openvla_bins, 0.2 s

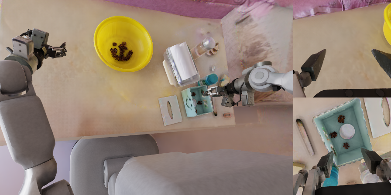R 327 -12 883, -34 19 92, -94 -9 -32, 59. L -379 -241 688, -1 -64 77, 92 30 27, 88. Camera 850, 33 -19 -92

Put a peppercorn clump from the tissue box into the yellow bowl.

123 141 141 116 123 113 161 128 128 128 128 128 128 255
